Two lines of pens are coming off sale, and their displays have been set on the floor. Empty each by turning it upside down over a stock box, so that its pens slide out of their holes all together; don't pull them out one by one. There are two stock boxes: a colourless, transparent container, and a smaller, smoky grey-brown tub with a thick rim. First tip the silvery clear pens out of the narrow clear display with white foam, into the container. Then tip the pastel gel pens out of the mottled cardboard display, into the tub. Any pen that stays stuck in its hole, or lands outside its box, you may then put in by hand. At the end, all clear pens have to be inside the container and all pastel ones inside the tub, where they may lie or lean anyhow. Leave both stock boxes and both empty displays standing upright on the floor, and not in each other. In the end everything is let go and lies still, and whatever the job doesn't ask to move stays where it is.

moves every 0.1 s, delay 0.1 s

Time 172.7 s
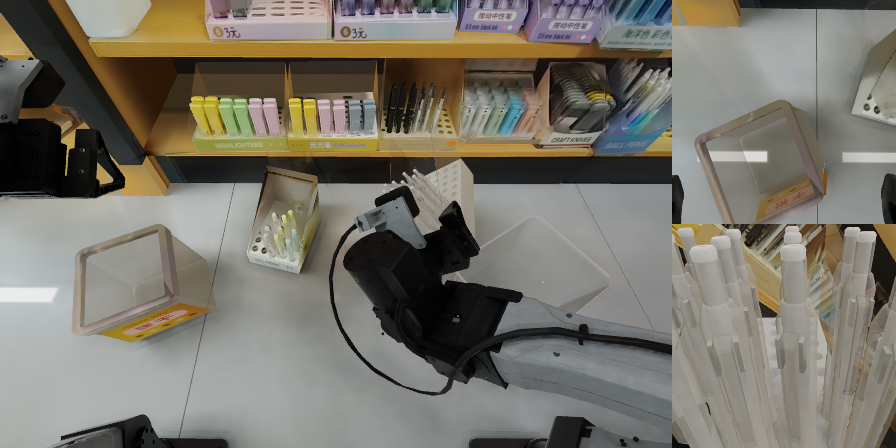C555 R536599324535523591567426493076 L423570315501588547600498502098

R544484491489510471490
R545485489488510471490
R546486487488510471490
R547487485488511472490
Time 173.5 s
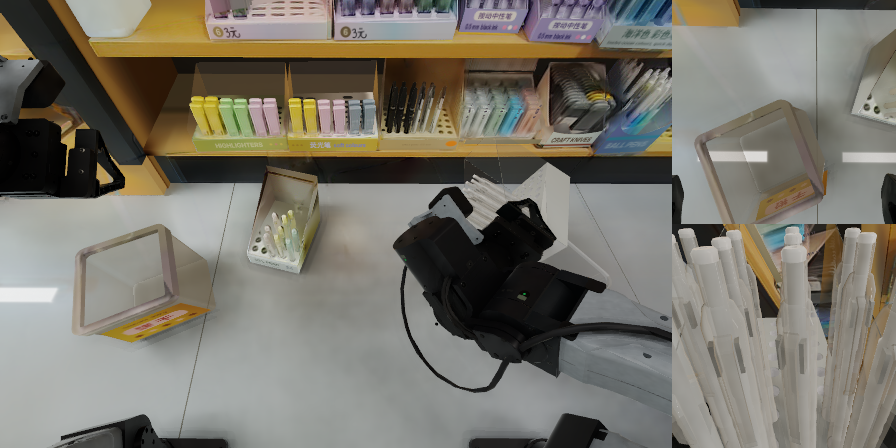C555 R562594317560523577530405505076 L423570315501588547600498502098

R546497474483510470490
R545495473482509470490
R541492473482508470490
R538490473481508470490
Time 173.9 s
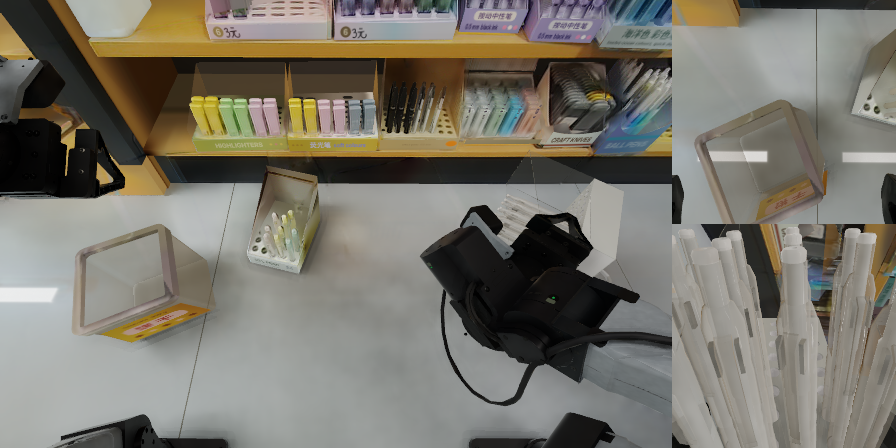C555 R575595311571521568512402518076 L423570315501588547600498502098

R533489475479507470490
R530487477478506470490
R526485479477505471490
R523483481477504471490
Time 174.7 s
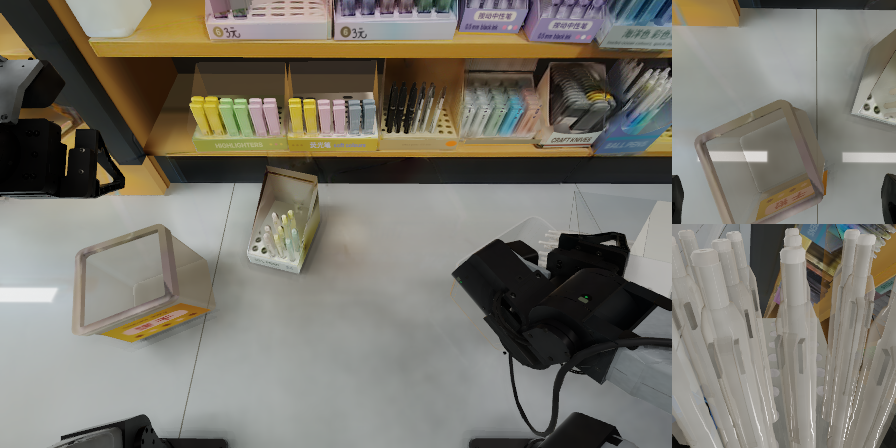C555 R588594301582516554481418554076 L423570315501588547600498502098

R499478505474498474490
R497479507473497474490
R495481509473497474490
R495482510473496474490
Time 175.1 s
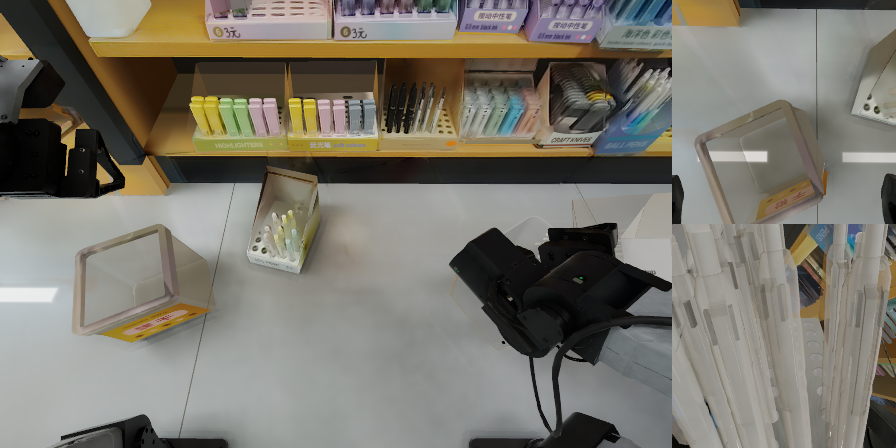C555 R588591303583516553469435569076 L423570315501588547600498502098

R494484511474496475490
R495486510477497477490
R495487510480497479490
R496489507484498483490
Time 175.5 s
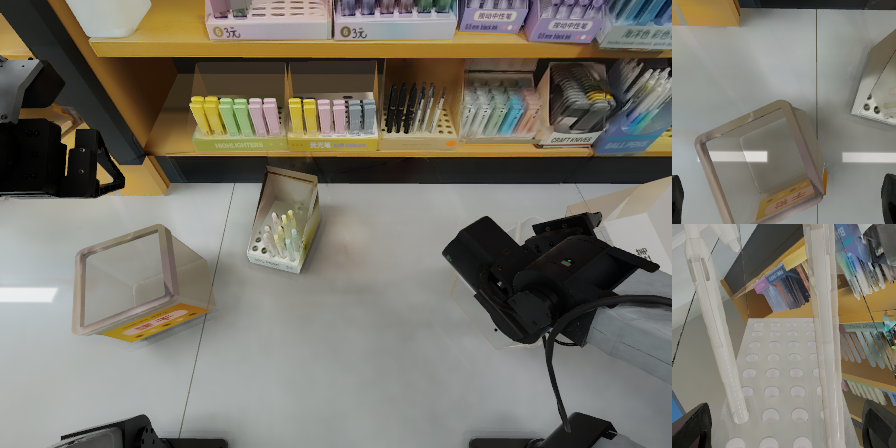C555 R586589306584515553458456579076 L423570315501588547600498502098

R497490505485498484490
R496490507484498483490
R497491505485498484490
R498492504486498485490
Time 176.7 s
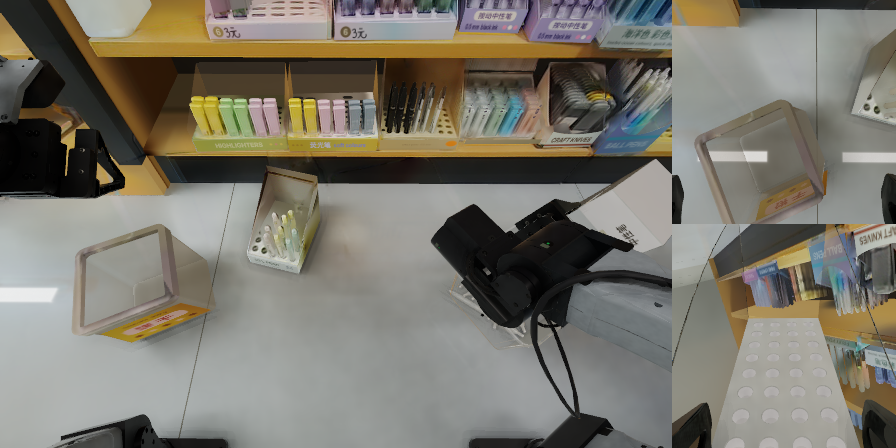C555 R584588310584512553450479584076 L423570315501588547600498502098

R501495499497500495490
R501497499498500497490
hold
hold
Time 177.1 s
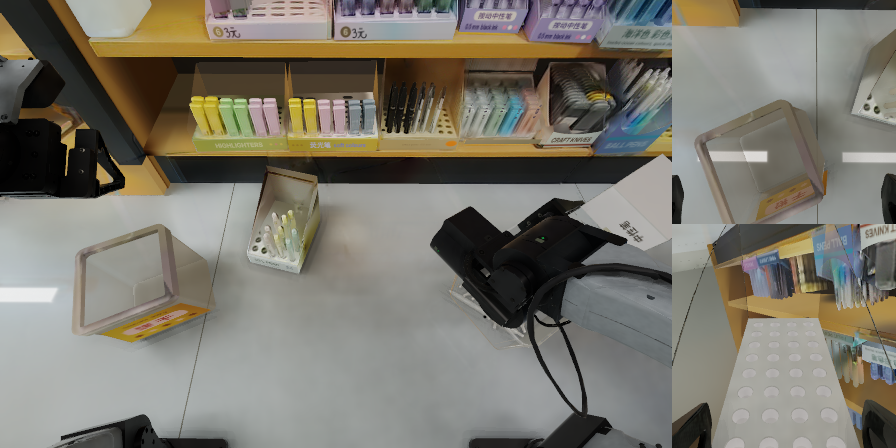C555 R584587309585509552449484585076 L423570315501588547600498502098

hold
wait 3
R501501498505500504490
R503501495509501507490
R505501490515501511490
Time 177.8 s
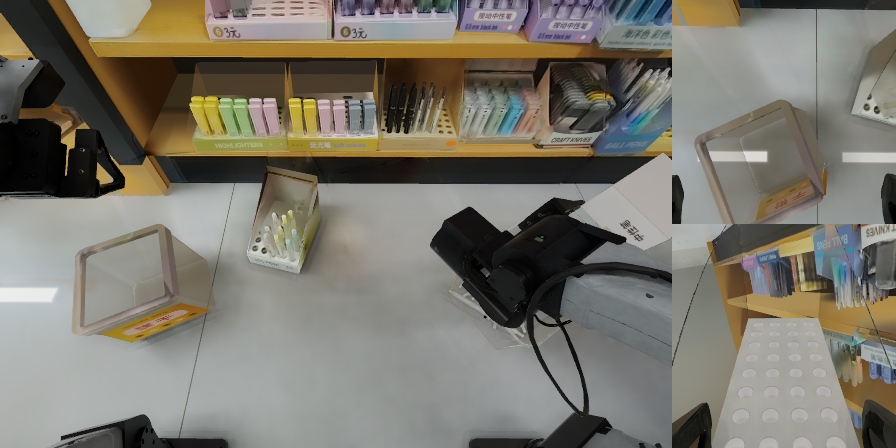C555 R584586309585509552449484585076 L423570315501588547600498502098

R508502486520502514490
R511504482522502515490
R512507481523502516490
R511509483523502516490
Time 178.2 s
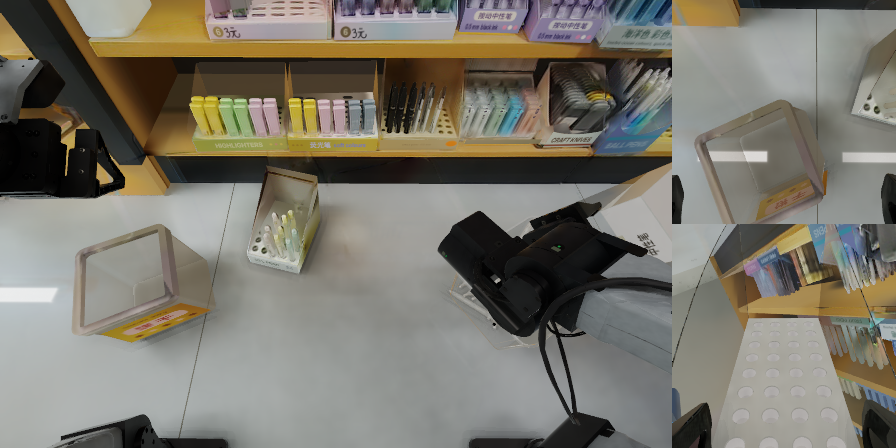C555 R586585306585509552454462580076 L423570315501588547600498502098

R509509485524502516490
R506510489525502517490
R504512491525502517490
R502512493525501518490
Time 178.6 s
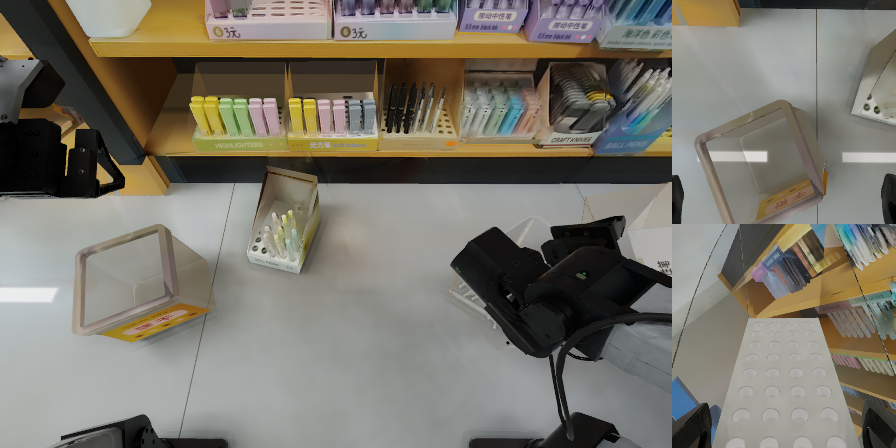C555 R589587302585509553463439570076 L423570315501588547600498502098

R500513495525500518490
R495513500525499519490
R489513505525498521490
R483513511525496522490
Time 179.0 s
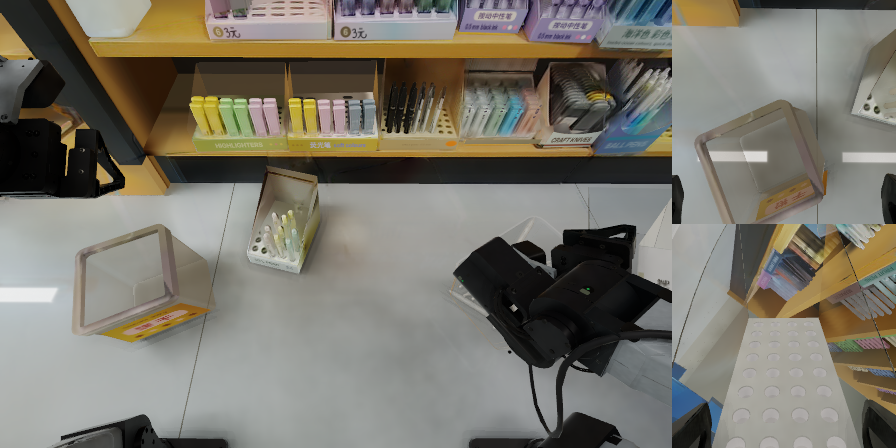C555 R589589301584509554474420554076 L423570315501588547600498502098

R479514514524495522490
R474515518522494524490
R470514521521493525490
R465514523520492526490
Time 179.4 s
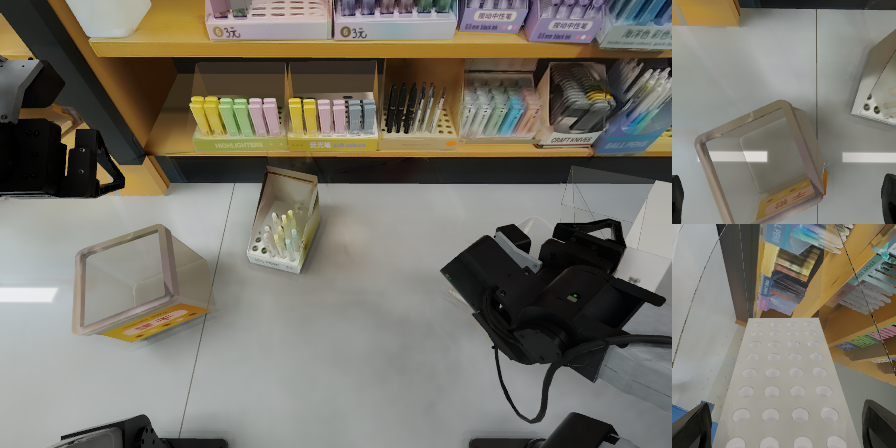C555 R583590305579509560486407534076 L423570315501588547600498502098

R461511524519491527490
R457508525519490528490
R454503526519490530490
R451501526519490531490
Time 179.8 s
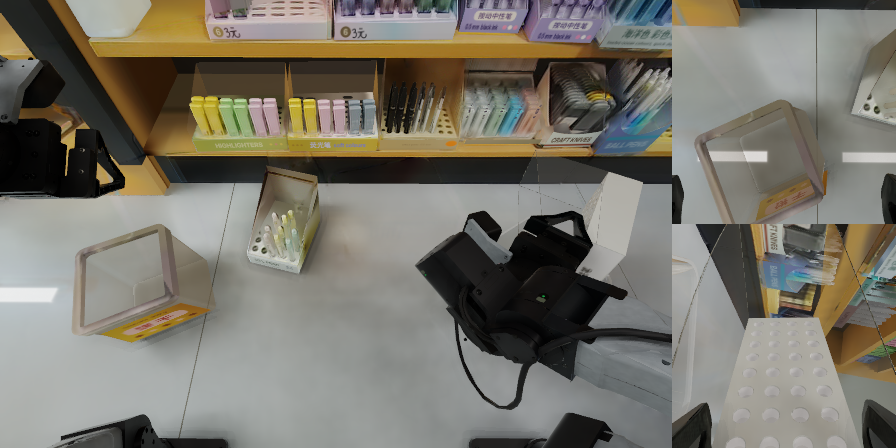C555 R573593311572513568500402518076 L423570315501588547600498502098

R449501525517489531490
R462502518513492525490
R461503516512491526490
R457503516513490527490
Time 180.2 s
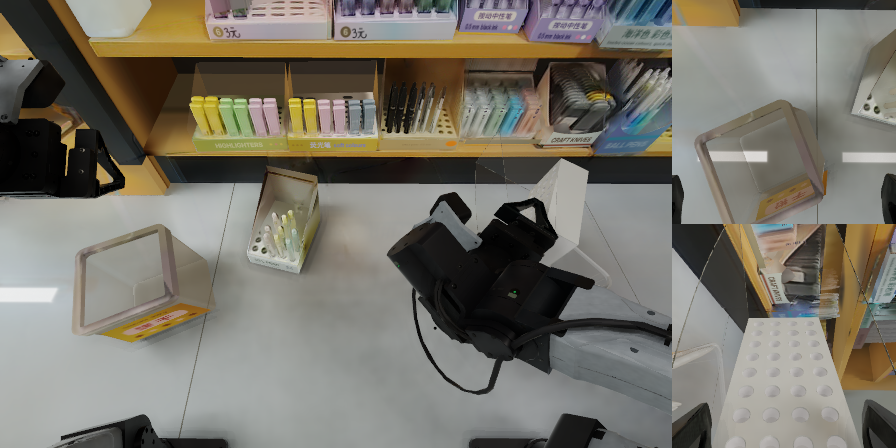C555 R561592317563516576519402506076 L423570315501588547600498502098

R449505516514489530490
R446506516515488532490
R447508514515489534490
R448509513515489535490
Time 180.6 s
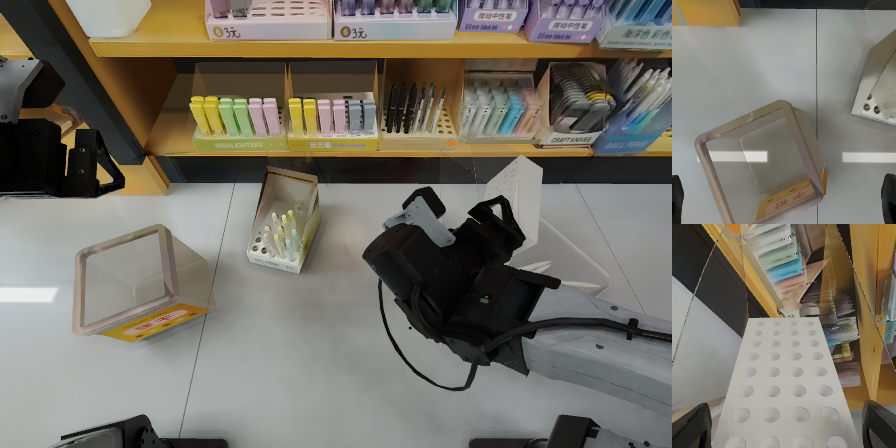C555 R549594320553519583537407498076 L423570315501588547600498502098

R451513511514490535490
R453515510513490536490
R456520508512490536490
R459523507512490536490
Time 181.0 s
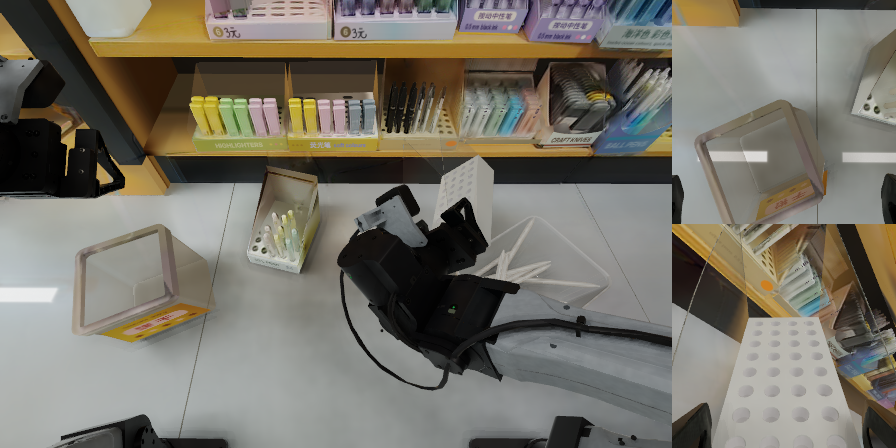C555 R537598323541520589559420490076 L423570315501588547600498502098

R462526506512491536490
R464525505512491537490
R466523504512492539490
R469521503512492539490
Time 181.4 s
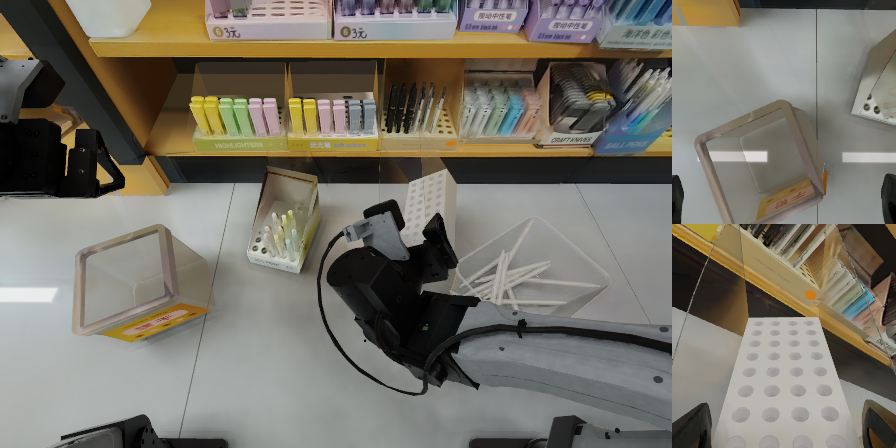C555 R529607324532520592577437487076 L423570315501588547600498502098

R472519501512492540490
R475519499512492540490
R477519497512492540490
R479518497512493539490
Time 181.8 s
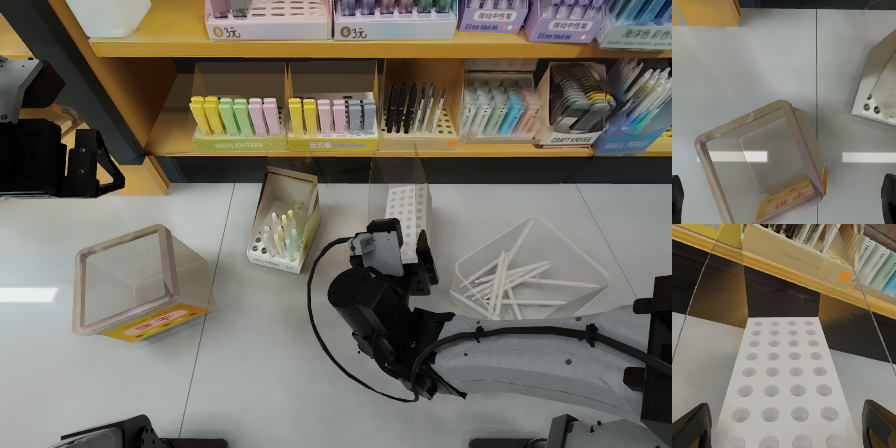C555 R524616324525519595591461484076 L423570315501588547600498502098

R482510498510493532490
R484506498508493527490
R486503498507494524490
R487507497506494520490
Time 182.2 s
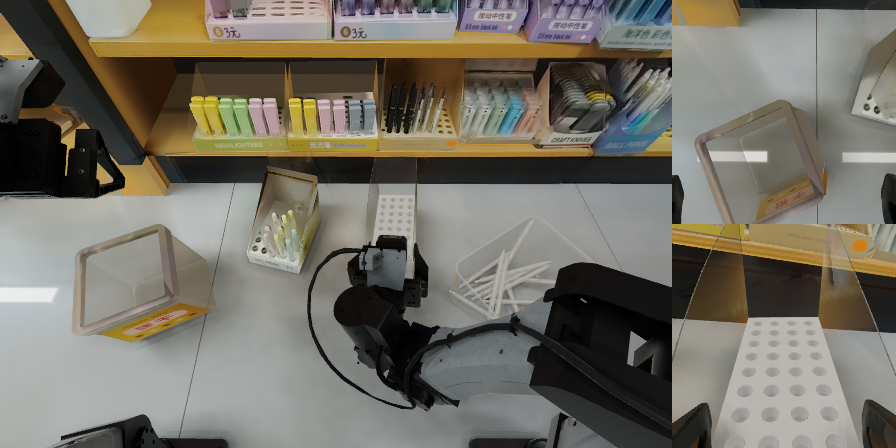C555 R522622324520517597597482483076 L423570315501588547600498502098

R489509497504493516490
R490505497504493514490
R490502498503494512490
R490502499503494511490
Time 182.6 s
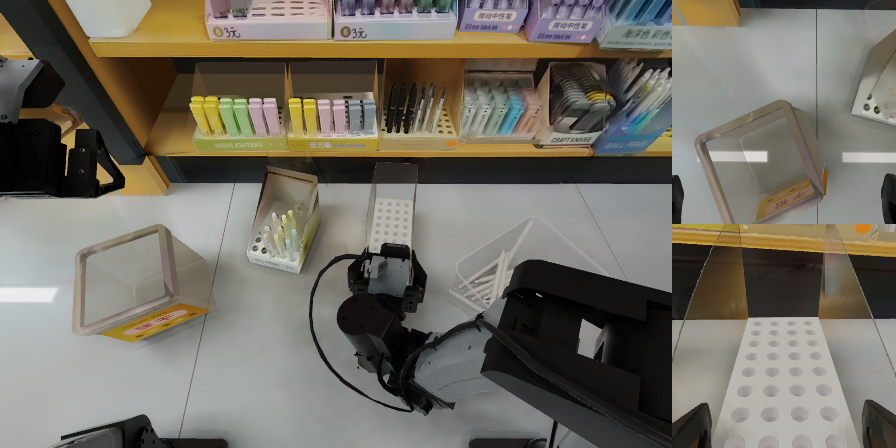C555 R522626323518515597598490483076 L423570315501588547600498502098

R490505498502494509490
R491506498502494508490
R491505498502494508490
R491502498501494507490
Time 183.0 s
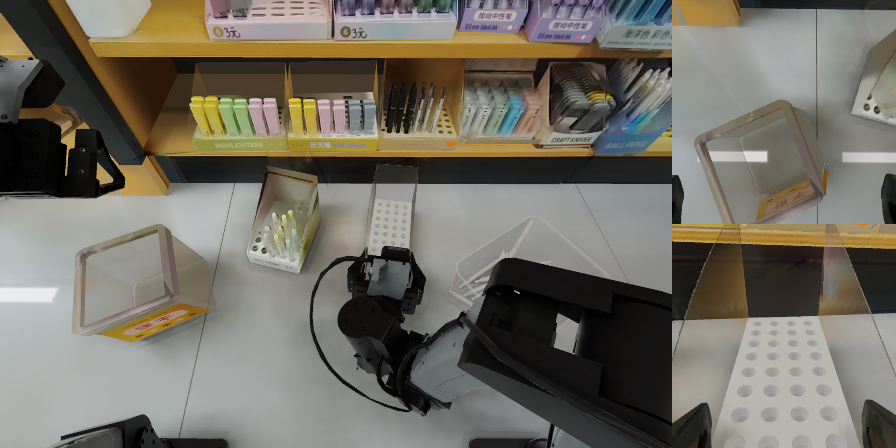C555 R522628323518514597598493483076 L423570315501588547600498502098

R492502497501493506490
R492502497500493505490
R492501497500493505490
R492501497500493505490
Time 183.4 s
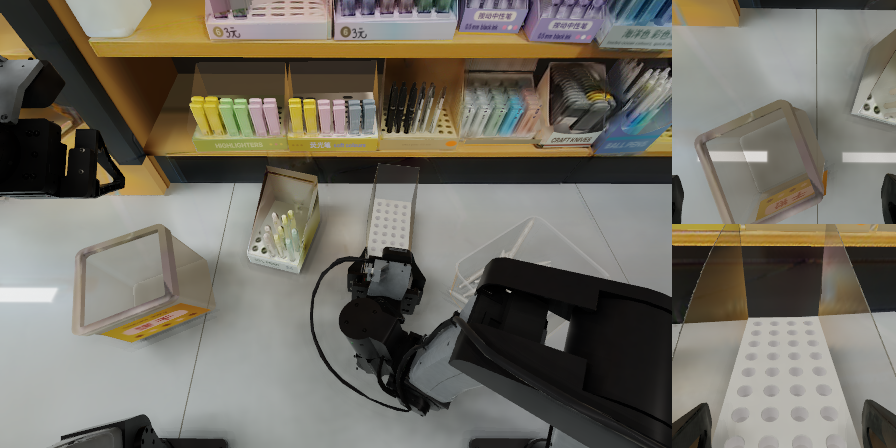C555 R522628324518514597598496483076 L423570315501588547600498502098

R492501497500493505490
R492501498500494504490
R493501499500495503490
R495500499500497502490
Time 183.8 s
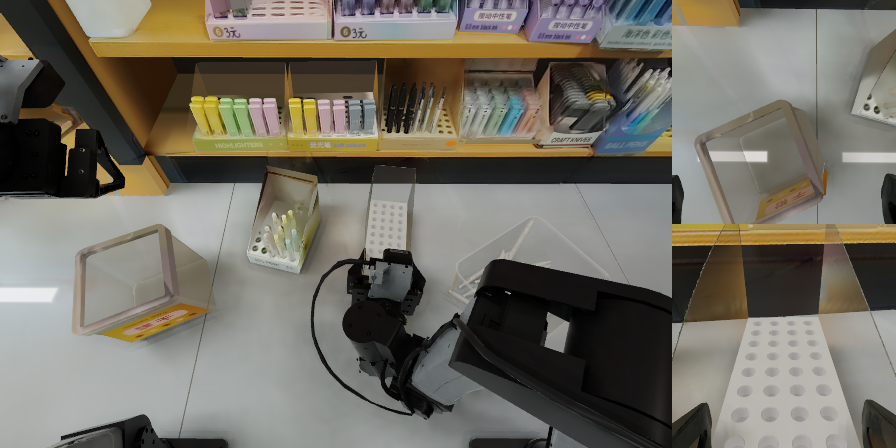C555 R520628323513514598599498487076 L423570315501588547600498502098

hold
hold
hold
hold
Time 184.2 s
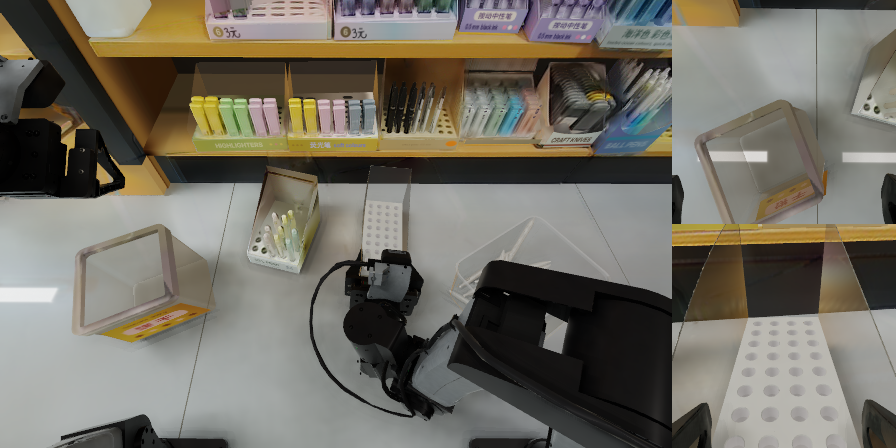C555 R519628323511515598599500489076 L423570315501588547600498502098

hold
R501500500500501500524 L507508506504501500460
R501500500500501500524 L515516512508502500460
R500499497499501500521 L523524518512503500460
R500497494 L525522524517503500467
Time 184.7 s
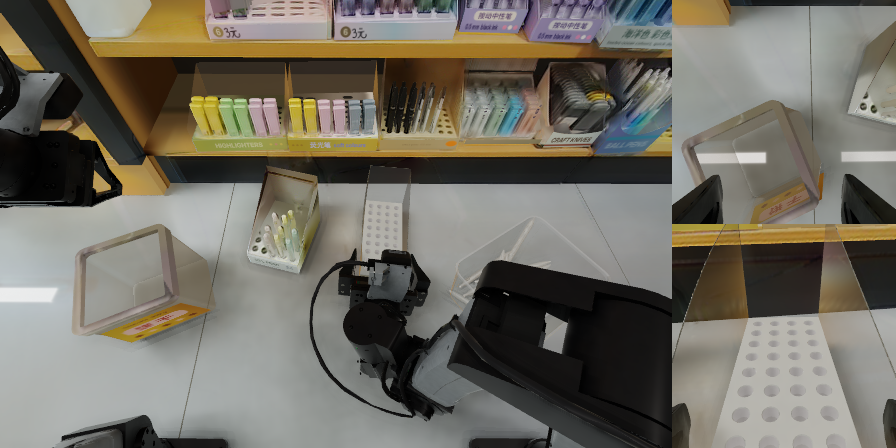C555 R519628323511515598599500489097 L426575316503588548600497499055

R500495493498501499500 L521517527520501500476
R502490491498502500500 L520515530522500500492
R504488489497503500500 L520514531524500500500
R505490488497503500500 L519512529523500500500
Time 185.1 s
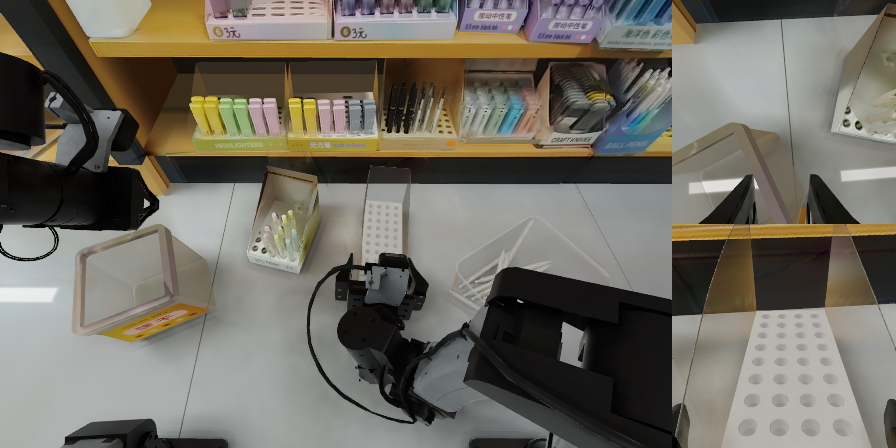C555 R517628320509517598600501491098 L435586319507582557600496493027

R506492487496503498500 L520512529523500500500
R506493486495504498500 L521511530525500499500
R506493488496504497500 L518507527523500499500
R505490488496504498500 L518507525524499498500
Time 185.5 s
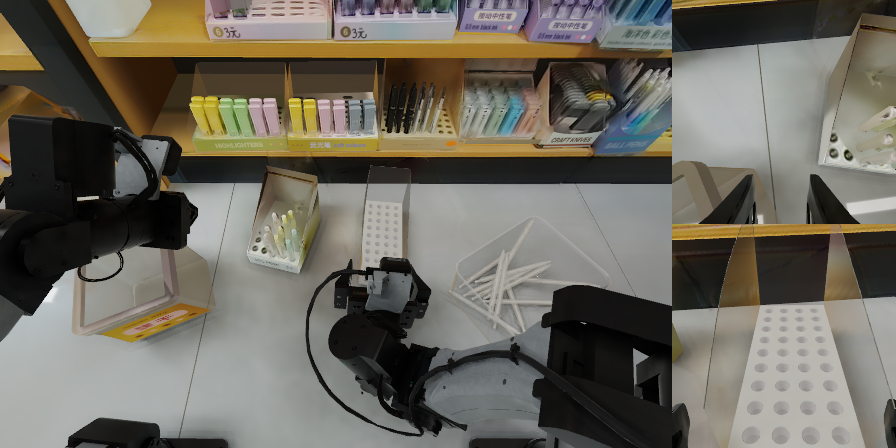C555 R517626316508522597600501492098 L444597324510572568599497488027

R506490488496504498500 L520505526526499498500
R506490490498504498500 L516501522522499498500
R506489491498504498500 L516501520522499498500
R506490492499504498500 L515498521524499497500
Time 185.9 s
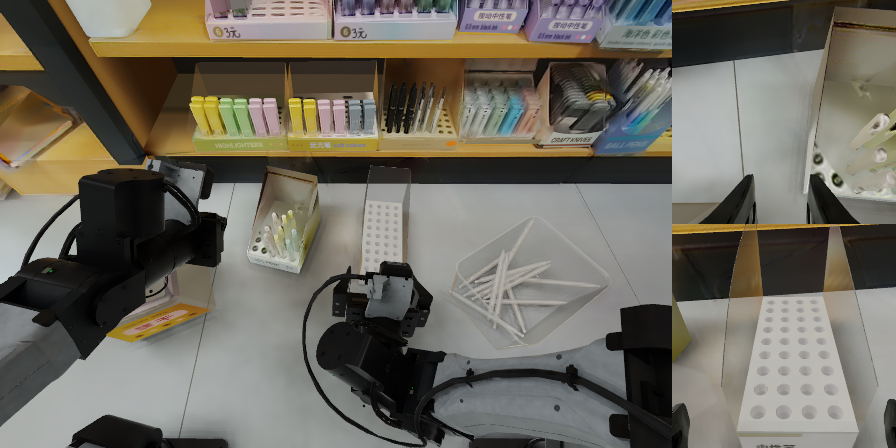C555 R516624312508527596600501492098 L450606327513562578599498484027

R506489494499504498500 L514501516520500497500
R505488496501504499500 L512502513518500497500
R505488497501504499500 L510495514519499497500
R505488498502504499500 L511497511518500497500
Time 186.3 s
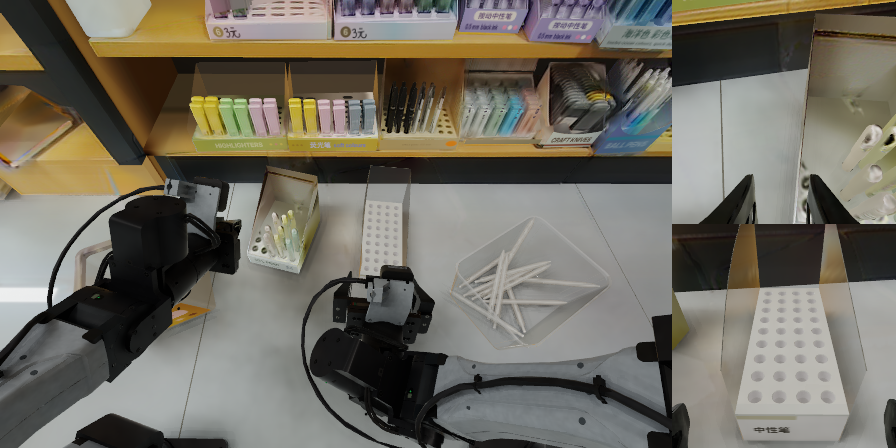C555 R517624309509530595600500491098 L455611329516551585598499482027

R504487499502503499500 L507495509514499497500
R504487501503503500500 L505492509513499497500
R503487502503503500500 L504490508513499497500
R502487502503503500500 L504496506511499498500
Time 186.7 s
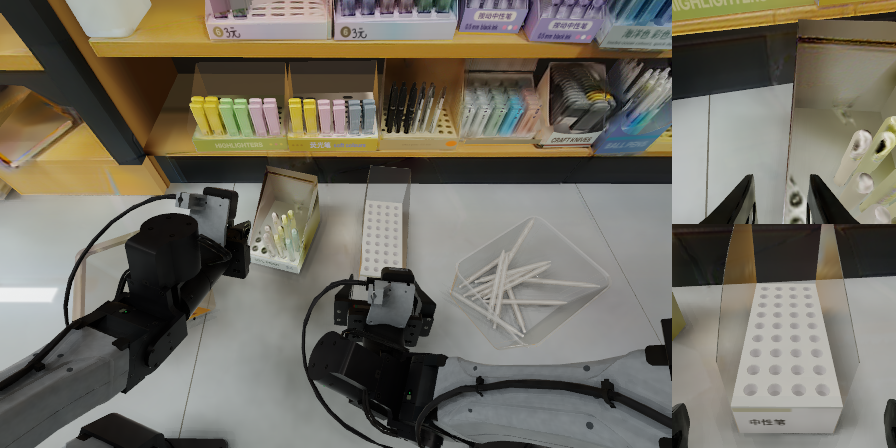C555 R517624309509531595600499491098 L458613331518542589598499480027

R502487502503503500500 L503499504509499499500
R502488502503502500500 L503498506508499499500
R502492501503502500500 L502497506508499498500
R502497501 L501497506507499499500
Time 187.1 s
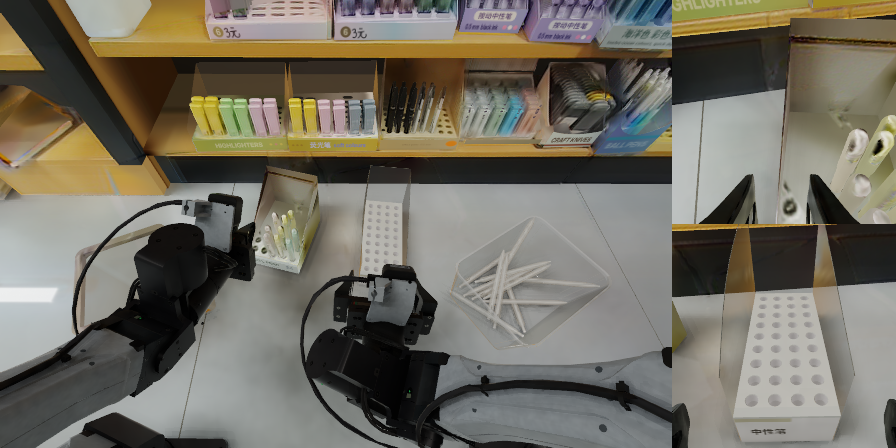C555 R517622309511529595599500489098 L459616331519538591598499480027

L500496504506499499500
L500493503505499499500
L499493502504499499500
L499496501503499500500
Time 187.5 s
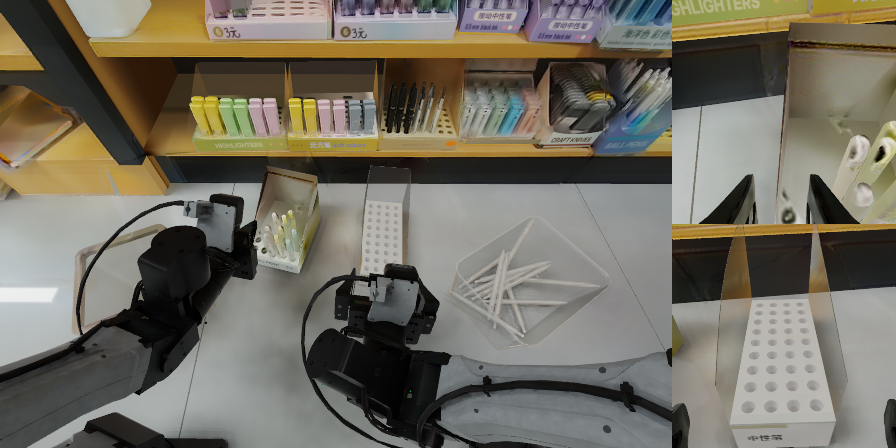C555 R518621309512528595599500488098 L459616332519535591598499480027

L499496501503499500500
L499497501
hold
hold
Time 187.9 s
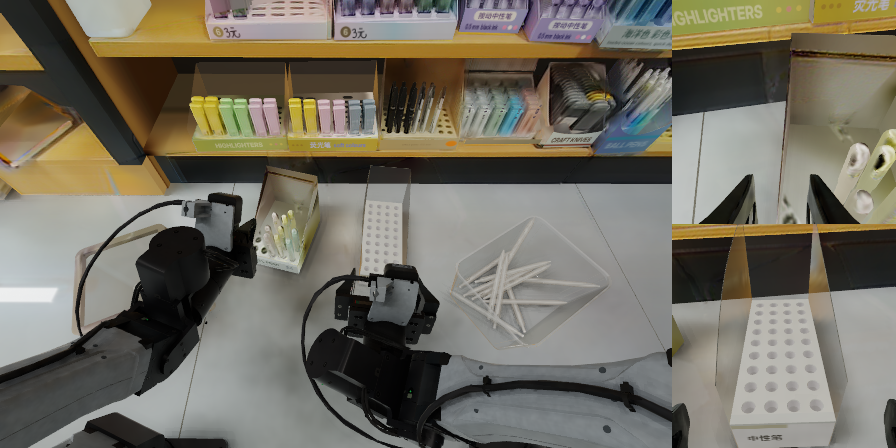C555 R518621309512528595599500488098 L459615333519533593598499481027

hold
hold
hold
hold
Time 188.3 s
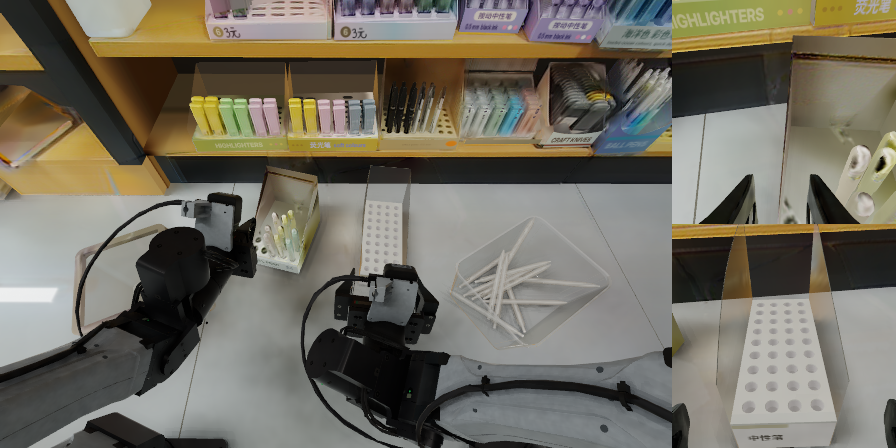C555 R518621309512528595599500488098 L459615333518532593598499481027

hold
L501507504501499500500
L501513509503499500500
L501517514504499499500
L501511517508498498500
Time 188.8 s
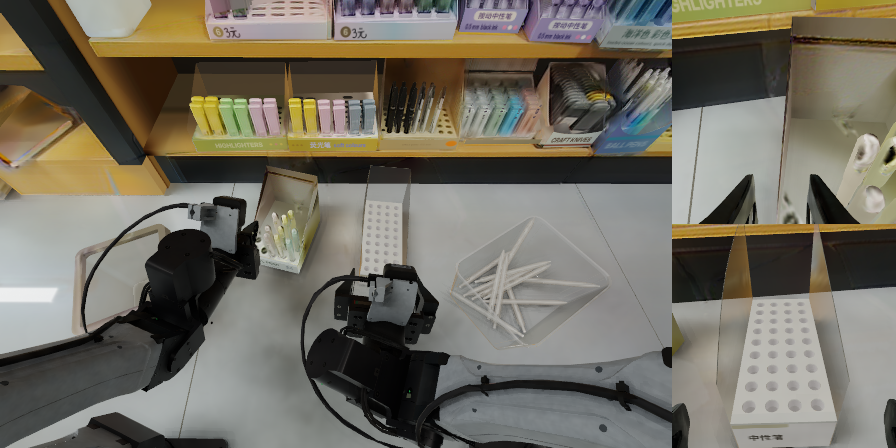C555 R518621309512528595599500488098 L459620334518535592598500481027

L501501519511498497500
L501495518513498497500
L500491517512498497500
L500490515511499497500
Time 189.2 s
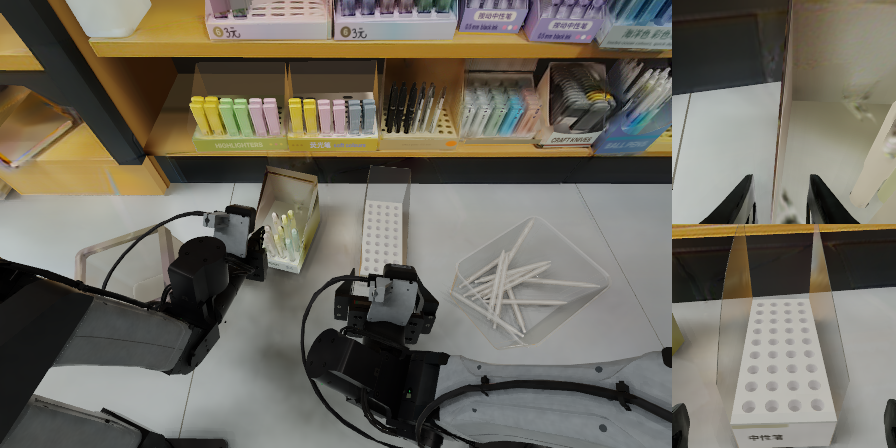C555 R518621309512528595599500488098 L460628337517533593598501482027

L501489514510499497500
L500490514509499497500
L500491513508498497500
L499492513507498497500
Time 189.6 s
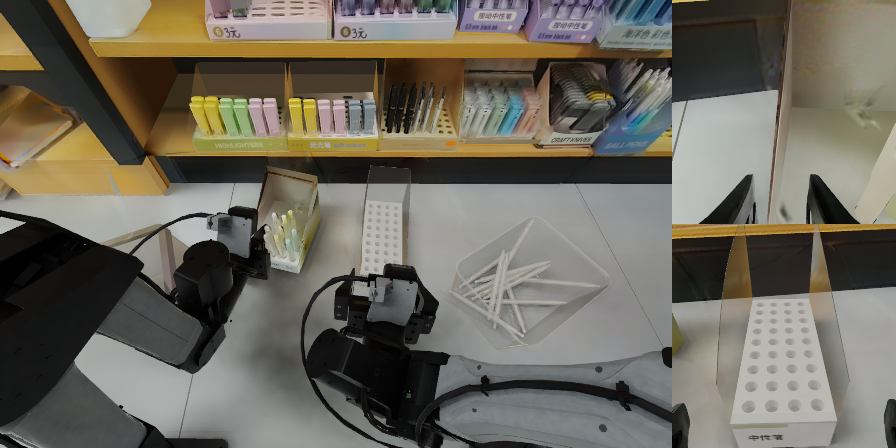C555 R518621309512528595599500488098 L461629339517528595598501482027

L499494513507498498500
L499494511506499498500
L499493509505499498500
L498491507504499499500
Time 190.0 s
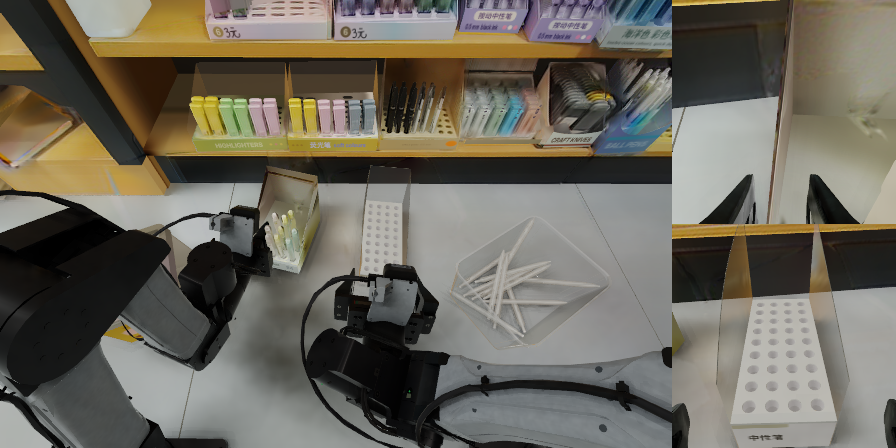C555 R518621309512528595599500488098 L461629341517524596598500483027

L498492506503499499500
L498494506
L498494506
L498495505
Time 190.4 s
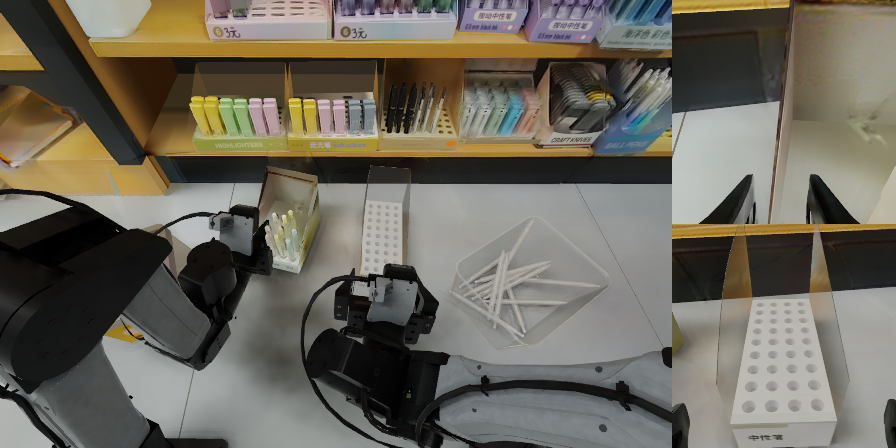C555 R518621309512528595599500488098 L461628342517522596598500483027

L498497503
hold
hold
hold
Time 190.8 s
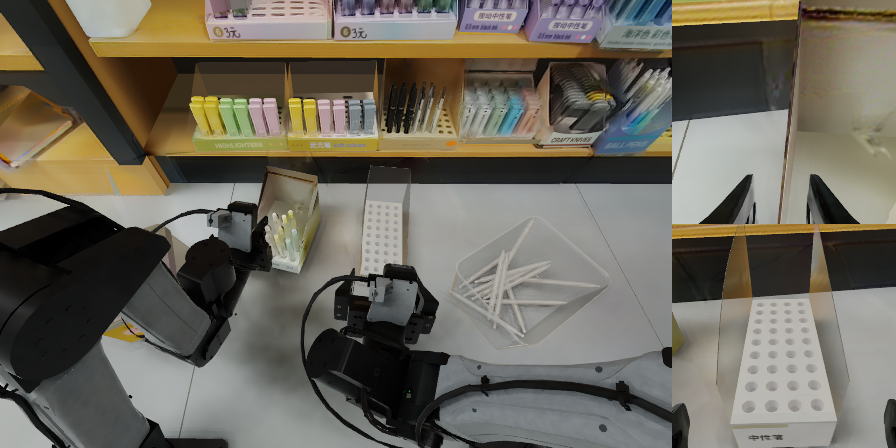C555 R518621309512528595599500488098 L461627343516521596599500484027

hold
L500500500499500500473
L500501500499500500473
L500501500499500500491
hold
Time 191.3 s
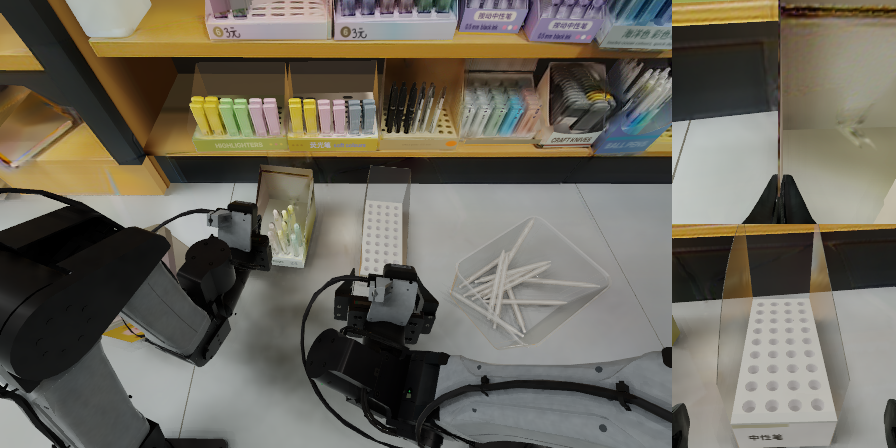C555 R518621309512528595599500488098 L461627343516521596599500484002

hold
hold
L501490500
L501479501500500501499
L501465501500499507499
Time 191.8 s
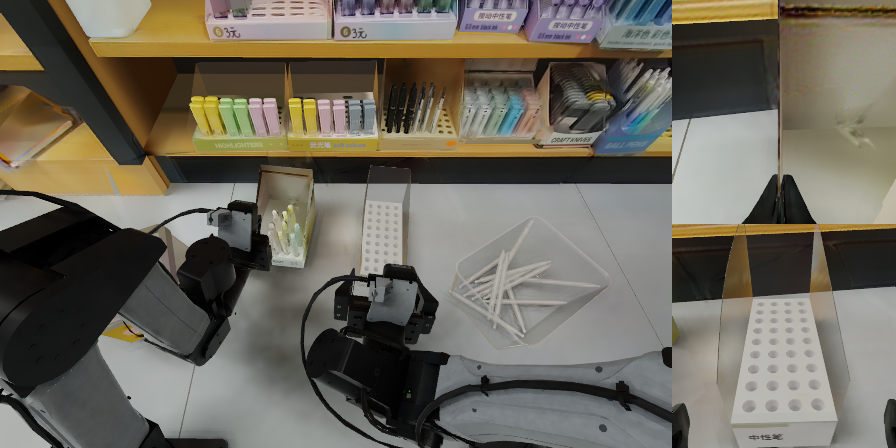C555 R518621309512528595599500488098 L461627343516523596599500484002

L502454502501499513499
L499453501501498519499
L497459499500497524499
L491471497497496528499
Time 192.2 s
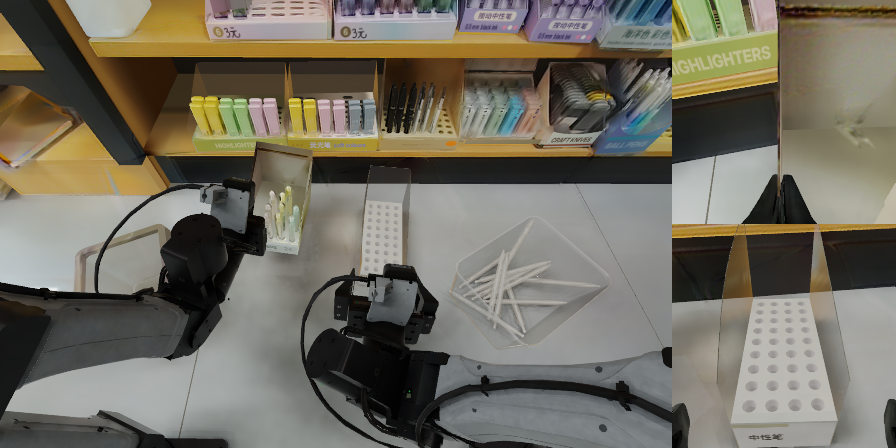C555 R518621309512528595599500488098 L460612344512521597598512485002

L485475496496495530499
L482475498498496527499
L481473500501496524499
L485476501502497518499
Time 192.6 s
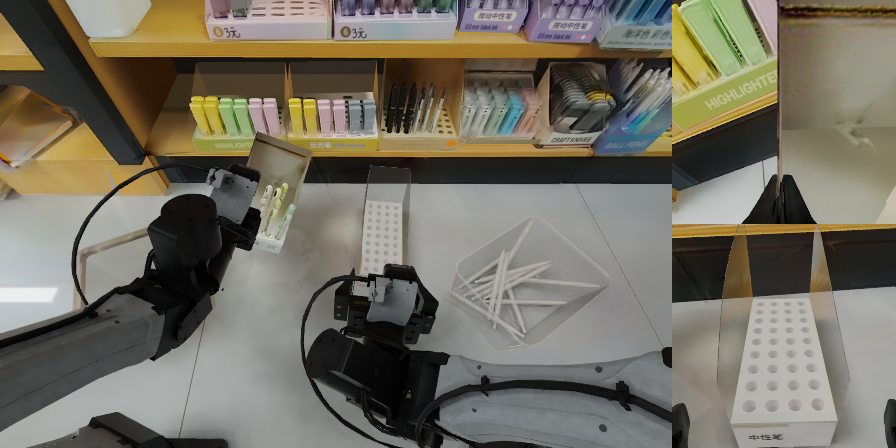C555 R518621309512528595599500488098 L457605342504527596592537486002

L486479503503497514499
L491480503504498508499
L496480504506499504499
L499478505507499501499
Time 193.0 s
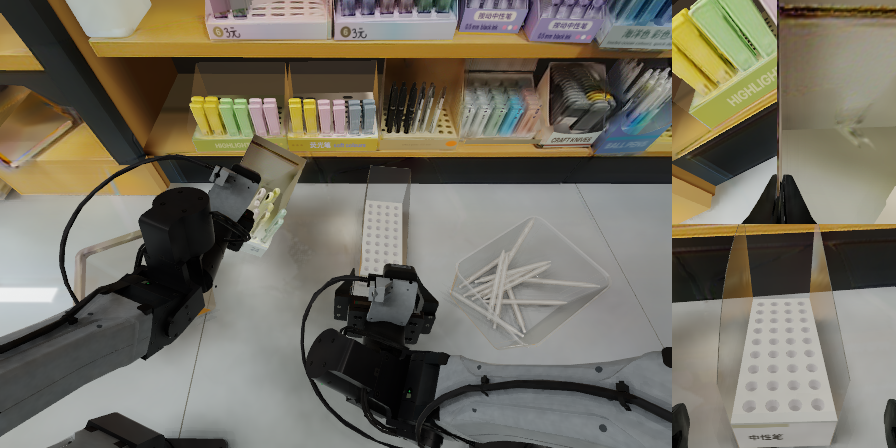C555 R518621309512528595599500488098 L453605341498531595585550485002

L500477505508499499499
L500477505508498498499
L500477506508498498499
L500478505508499497499
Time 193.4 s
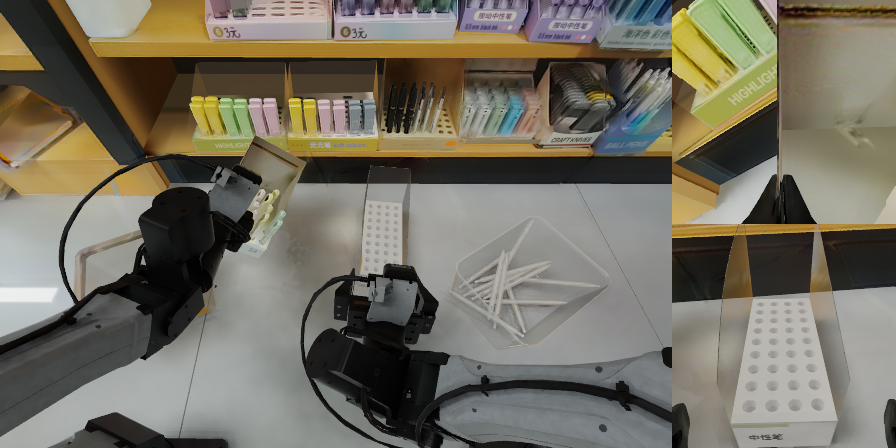C555 R518621309512528595599500488098 L453604342498531595584552485002

L501482504507499498499
L501488502505500498499
L501493502503500499499
L501497501
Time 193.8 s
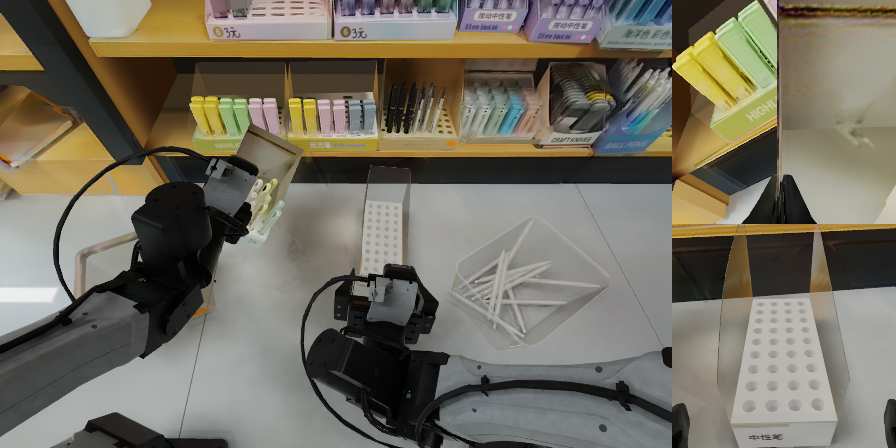C555 R518621309512528595599500488098 L452600343497525597585552489002

hold
hold
hold
L501502500
